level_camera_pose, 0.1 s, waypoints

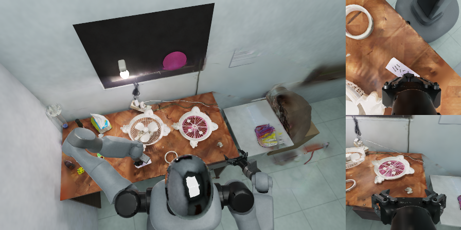R 362 1217 438, -27 58 77, 94 -1 34, 102. L -232 1387 409, 0 100 0, -53 0 -85, 3. Camera 1399, -1 86 51, 100 1 0
R591804359473558577594499534102 L442847352500600500447500415003

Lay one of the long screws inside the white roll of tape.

L442847352500600500448500415000
